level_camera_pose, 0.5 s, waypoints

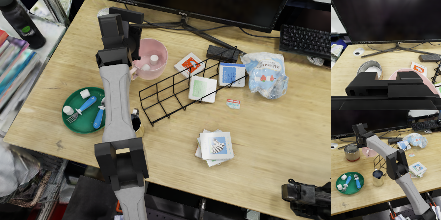R -102 612 506, 21 54 81, 97 2 -26, 11. Camera 753, 0 91 41, 100 0 0
R474653377521554581597502474011

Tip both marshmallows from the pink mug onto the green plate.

R475658378525554580596499471000
